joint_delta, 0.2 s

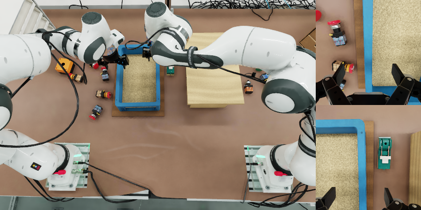R joints 39 41 18 -74 -17 115 59, 481 49 183, 7 0 -100, -2 -100 -1, 89. L joints -26 5 -2 -132 -2 137 -29, 452 270 153, -2 0 -100, 1 -100 0, 89. Camera -44 33 1036, 31 2 -95, 0 -100 -2

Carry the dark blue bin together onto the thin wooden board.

R494513514494522493487501 L499493499497505501497501
